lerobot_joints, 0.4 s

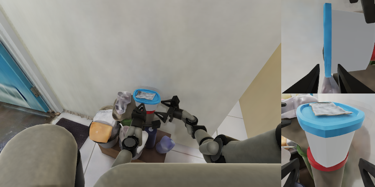R joints -8 -7 22 -40 -20 -39 -67, 566 -50 516, 49 86 -14, 87 -49 -1, 89. L joints 22 9 -19 -95 -94 4 18, 528 50 568, 97 -23 -1, 0 1 -100, 27. Torso joints 418. Base. Camera 65 62 1144, 70 0 -72, 0 -100 1
{"right_j1.pos": -7.7, "right_j2.pos": -6.5, "right_j3.pos": 21.5, "right_j4.pos": -40.5, "right_j5.pos": -19.5, "right_j6.pos": -38.9, "right_j7.pos": -67.2, "right_grip.pos": 99, "left_j1.pos": 22.0, "left_j2.pos": 8.9, "left_j3.pos": -18.5, "left_j4.pos": -95.1, "left_j5.pos": -94.5, "left_j6.pos": 4.1, "left_j7.pos": 17.6, "left_grip.pos": 30, "t1.pos": 418.0, "forward.pos": 0.0, "left.pos": 0.0, "turn_left.pos": 0.0}

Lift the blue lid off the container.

{"right_j1.pos": -8.3, "right_j2.pos": -8.2, "right_j3.pos": 20.8, "right_j4.pos": -40.5, "right_j5.pos": -21.2, "right_j6.pos": -37.6, "right_j7.pos": -64.7, "right_grip.pos": 99, "left_j1.pos": 22.0, "left_j2.pos": 8.9, "left_j3.pos": -18.5, "left_j4.pos": -95.9, "left_j5.pos": -94.5, "left_j6.pos": 4.1, "left_j7.pos": 17.6, "left_grip.pos": 31, "t1.pos": 412.4, "forward.pos": -0.1, "left.pos": 0.1, "turn_left.pos": 0.0}
